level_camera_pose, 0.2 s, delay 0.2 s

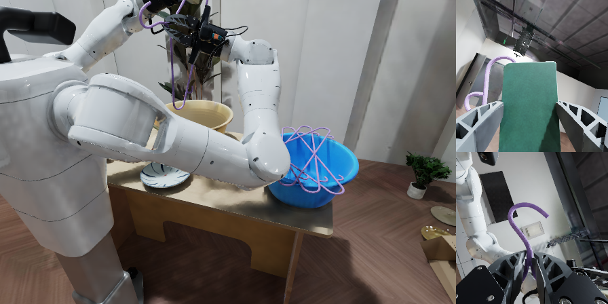R -158 55 749, -94 -32 10, 33 -89 31, 13. L -108 -51 864, 85 -35 -40, -52 -37 -77, 58. Camera 637, 0 51 86, 100 0 0
R460514437406468510533411531013 L473487466585465460448463423058

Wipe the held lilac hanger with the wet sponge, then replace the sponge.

R460514437406468510533411531000 L478477473584464459447464423017
